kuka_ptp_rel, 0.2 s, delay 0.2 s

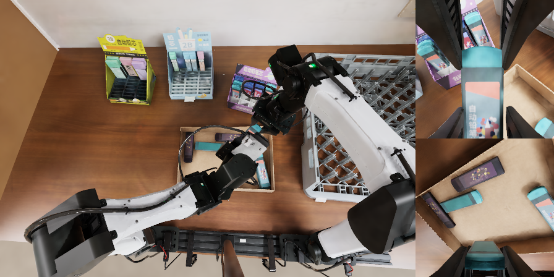R joints 20 101 89 -70 -19 51, 311 -75 175, 1 36 -93, -50 -81 -32, 30. L joints -60 85 36 20 -32 4, 278 -43 147, 83 -36 -42, -51 -80 -32, 30. Camera 40 10 750, 37 9 -93, 5 -100 -7

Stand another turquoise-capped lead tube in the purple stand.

R: PTP_REL {A1 -0.03, A2 0.01, A3 -0.17, A4 0.17, A5 0.00, A6 -0.04}
R: GRIP(21.6)
L: GRIP(53.8)
